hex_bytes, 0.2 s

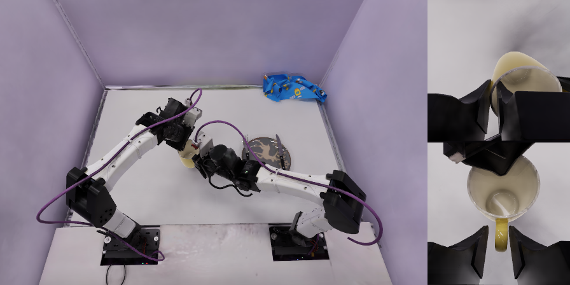R -47 778 391, -68 48 56, 63 -1 78, 31. L -114 765 454, 25 88 41, 85 1 -53, 6. Camera 936, 1 85 52, 100 -1 0

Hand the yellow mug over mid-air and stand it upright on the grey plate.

7F87FA7FD7F880B7F6ABE800800800800800800FFF
